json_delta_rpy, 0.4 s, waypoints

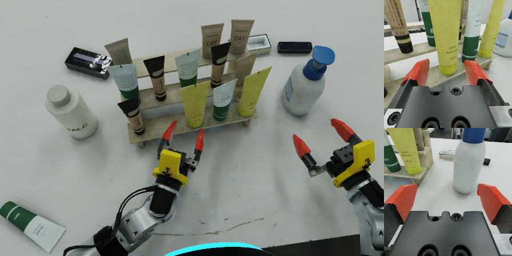R 293 -261 89, 95 27 -18, 27 -96 -1, 87. L 329 -1 87, 91 -41 -1, -41 -91 -1, 51. Camera 83 20 639, 41 -5 -91, -12 -99 0

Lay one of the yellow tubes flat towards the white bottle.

{"right": {"position": {"x": 0.0, "y": -0.2, "z": -0.3}}, "left": {"position": {"x": 36.5, "y": -17.3, "z": 0.3}, "rotation": {"roll": -0.3, "pitch": 0.1, "yaw": -0.4}}}
